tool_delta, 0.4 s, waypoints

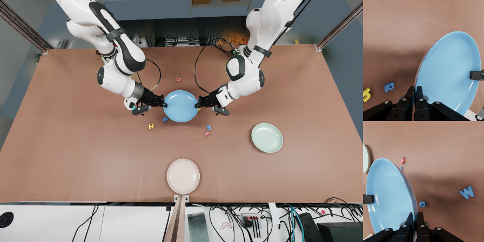R -115 724 358, 60 80 0, -80 60 -1, 7. L 72 740 360, -68 73 0, -73 -68 -2, 6. Camera 935, -2 94 34, 100 3 0

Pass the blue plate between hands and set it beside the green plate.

R500498501500500500496 L501500499500500500494
